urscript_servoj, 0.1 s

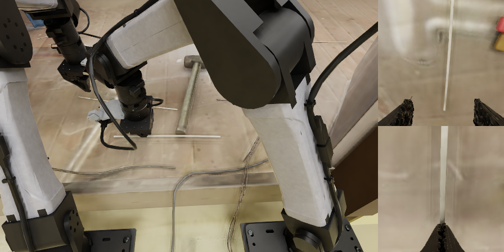R joints 50 122 90 -54 0 -39, 267 108 34, 4 4 -100, 100 -2 4, 2. L joints 8 124 102 -61 0 110, 438 273 73, 10 2 -100, -97 22 -9, 51. Camera -78 -10 483, 63 0 -78, -4 -100 -3
servoj([0.8686, 2.1373, 1.5621, -0.9340, 0.0079, -0.6838]) # right
rq_move(248) # right
servoj([0.1369, 2.1721, 1.7736, -1.0688, -0.0058, 1.9245]) # left
rq_move(116) # left

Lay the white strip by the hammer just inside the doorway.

servoj([0.8660, 2.1508, 1.5624, -0.9433, 0.0005, -0.6680]) # right
rq_move(255) # right
servoj([0.1404, 2.2016, 1.7871, -1.0717, 0.0016, 1.9352]) # left
rq_move(121) # left
